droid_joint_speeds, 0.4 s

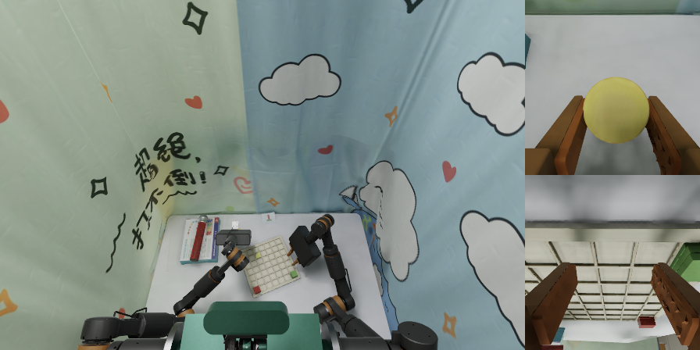R joints 134 -110 75 84 31 -125 -66, 399 -145 38, -17 45 -88, -93 -36 0, 40. L joints -103 -113 148 -100 36 100 -45, 519 101 69, 65 -1 -76, -1 -100 1, 28. Camera -71 -40 1174, 64 2 -76, 0 -100 -2

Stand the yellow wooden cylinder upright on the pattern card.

[0.00, 0.00, 0.00, 0.00, 0.00, 0.00, 0.00, 0.46, -0.28, -0.09, -0.15, 0.42, -0.41, -0.39, 0.25, 0.76]
